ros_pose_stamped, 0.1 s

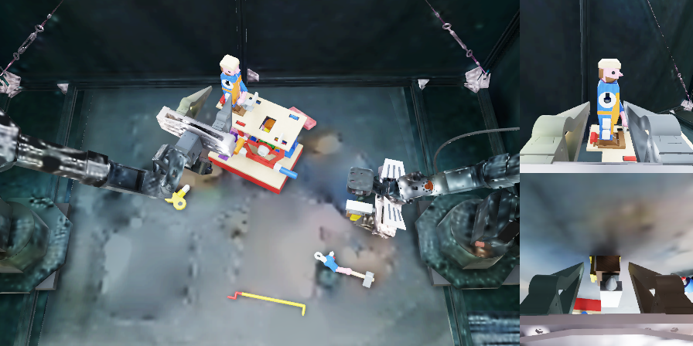R 70 -249 23, 11 50 -86, -98 20 -1, 55. L 216 46 241, 89 -45 0, -45 -89 5, 40. Camera -313 -21 961, 45 -1 -89, -1 -100 1
right_pose: {position: {x: 0.0699, y: -0.2489, z: 0.0226}, orientation: {x: -0.609, y: 0.747, z: 0.165, w: 0.210}}
right_gripper: {position: 0.0548}
left_pose: {position: {x: 0.2158, y: 0.0457, z: 0.2410}, orientation: {x: 0.691, y: -0.150, z: 0.683, w: 0.181}}
left_gripper: {position: 0.0397}

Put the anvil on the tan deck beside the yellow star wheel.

right_pose: {position: {x: 0.0698, y: -0.2487, z: 0.0229}, orientation: {x: -0.609, y: 0.747, z: 0.165, w: 0.210}}
right_gripper: {position: 0.0508}
left_pose: {position: {x: 0.2158, y: 0.0458, z: 0.2411}, orientation: {x: 0.691, y: -0.149, z: 0.683, w: 0.181}}
left_gripper: {position: 0.0392}
